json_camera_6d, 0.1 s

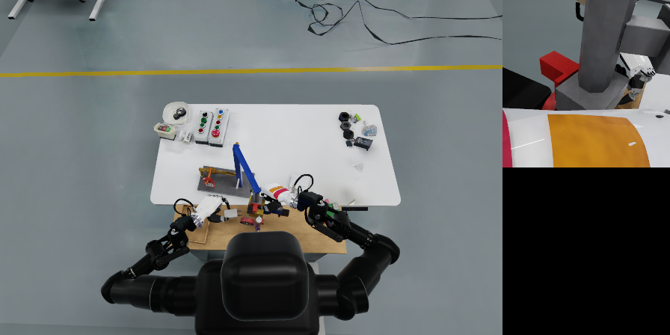R 20 143 1062, -82 52 23, -45 -84 30, 20, tips -70 114 181, -80 164 200, -69 120 144, -87 119 134, -108 124 126. L -97 193 1133, 78 43 46, 11 -82 57, 36, tips -1 138 172, 4 198 183, 17 144 132, 32 153 122, 53 161 116. Camera 1237, -1 -44 -90
{"right": {"position": [0.020, 0.143, 1.062], "rotation": [-0.346, -0.146, -0.927, -0.451, -0.840, 0.301], "gripper": 0.020, "thumb": [-0.070, 0.114, 0.181], "index": [-0.080, 0.164, 0.200], "middle": [-0.069, 0.120, 0.144], "ring": [-0.087, 0.119, 0.134], "little": [-0.108, 0.124, 0.126]}, "left": {"position": [-0.097, 0.193, 1.133], "rotation": [-0.621, 0.389, 0.681, 0.110, -0.817, 0.566], "gripper": 0.036, "thumb": [-0.001, 0.138, 0.172], "index": [0.004, 0.198, 0.183], "middle": [0.017, 0.144, 0.132], "ring": [0.032, 0.153, 0.122], "little": [0.053, 0.161, 0.116]}}

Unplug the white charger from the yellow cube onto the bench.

{"right": {"position": [0.020, 0.143, 1.062], "rotation": [-0.346, -0.146, -0.927, -0.451, -0.840, 0.301], "gripper": 0.003, "thumb": [-0.070, 0.114, 0.181], "index": [-0.080, 0.164, 0.200], "middle": [-0.069, 0.120, 0.144], "ring": [-0.087, 0.119, 0.134], "little": [-0.108, 0.124, 0.126]}, "left": {"position": [-0.091, 0.206, 1.141], "rotation": [-0.610, 0.422, 0.671, 0.068, -0.815, 0.575], "gripper": 0.020, "thumb": [-0.001, 0.138, 0.172], "index": [0.004, 0.198, 0.183], "middle": [0.017, 0.144, 0.132], "ring": [0.032, 0.153, 0.122], "little": [0.053, 0.161, 0.116]}}
